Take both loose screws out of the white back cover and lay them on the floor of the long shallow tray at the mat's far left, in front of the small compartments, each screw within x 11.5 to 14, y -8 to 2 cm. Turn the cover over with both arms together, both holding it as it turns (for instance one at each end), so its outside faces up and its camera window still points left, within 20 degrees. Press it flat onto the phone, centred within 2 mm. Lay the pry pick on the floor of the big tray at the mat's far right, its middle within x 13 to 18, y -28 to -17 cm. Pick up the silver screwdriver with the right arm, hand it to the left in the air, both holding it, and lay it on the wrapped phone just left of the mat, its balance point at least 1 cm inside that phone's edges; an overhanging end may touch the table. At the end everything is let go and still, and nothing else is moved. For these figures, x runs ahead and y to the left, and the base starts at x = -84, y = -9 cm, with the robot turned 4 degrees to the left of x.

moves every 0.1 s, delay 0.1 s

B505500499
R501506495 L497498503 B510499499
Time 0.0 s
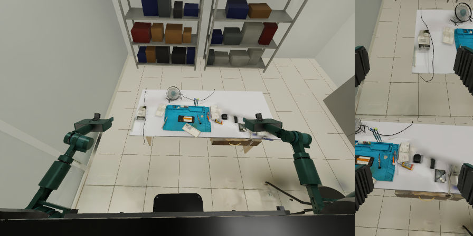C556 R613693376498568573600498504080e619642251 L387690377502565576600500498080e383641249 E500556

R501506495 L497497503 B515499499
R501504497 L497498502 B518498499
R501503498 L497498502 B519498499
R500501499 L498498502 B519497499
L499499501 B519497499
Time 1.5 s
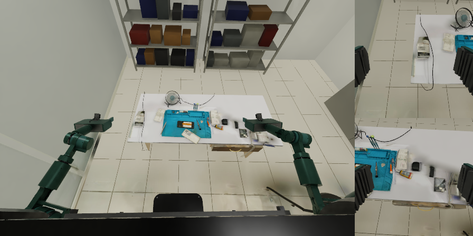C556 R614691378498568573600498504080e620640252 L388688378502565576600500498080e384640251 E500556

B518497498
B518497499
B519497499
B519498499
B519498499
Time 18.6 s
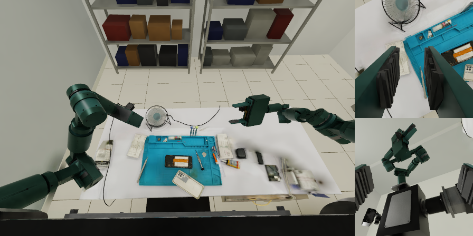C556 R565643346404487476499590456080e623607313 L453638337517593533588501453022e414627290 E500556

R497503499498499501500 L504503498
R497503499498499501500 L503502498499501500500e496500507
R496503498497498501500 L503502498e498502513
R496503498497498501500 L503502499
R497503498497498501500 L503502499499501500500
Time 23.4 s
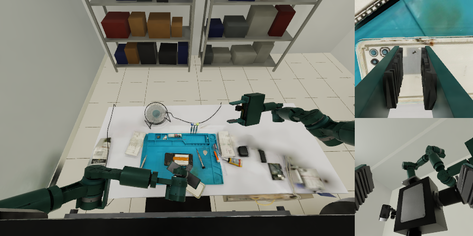C556 R564632345407480470500583444080e622603316 L515703292512598517583500444015e437620275 E500556

L500507500
L500506500e502496507
L500504500e502495509
L500503502
L500504501
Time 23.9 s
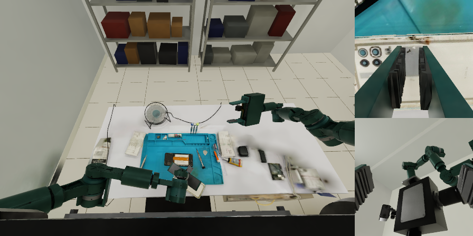C556 R564632345407480470500583444080e622603316 L516705290512598516582499443012e438619276 E500556

L500503500
hold
L500500500500500500487
L500500500500500500487
hold
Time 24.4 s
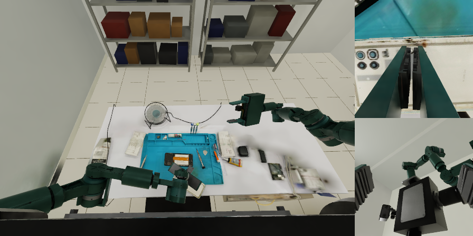C556 R564632345407480470500583444080e622603316 L517706291513598516582498443002e438619276 E500556

hold
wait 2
L500496500
L500491500
L500488500e500495512
L500486500e500493514
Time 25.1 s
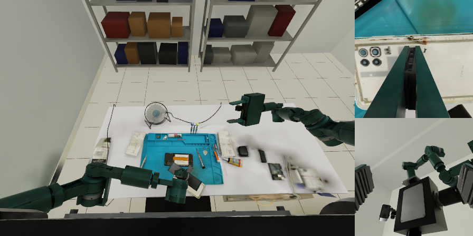C556 R564632345407480470500583444080e622603316 L516704290513598516582499443000e438619276 E500556

L500488502
L500494501
hold
hold
hold
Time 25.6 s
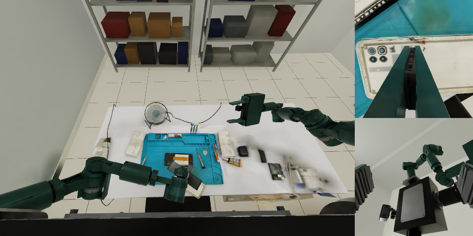C556 R564632345407480470500583444080e622603316 L516700290513598516582499443000e436618281 E500556

L493499504e494502504
L479496513e479505513
L476495516e476505515
L487498510e488502508
L497500503
hold
